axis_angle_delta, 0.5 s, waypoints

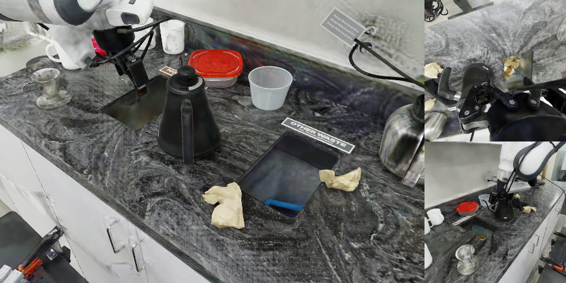R 486 165 136, 20 3 -98, 25 97 8, 88. Camera 65 -401 560, 59 47 -66, 62 -78 0

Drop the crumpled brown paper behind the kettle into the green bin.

position: -3.8 -18.8 5.1; rotation: 0.38 0.02 -0.93 13.6; gripper: 8.8
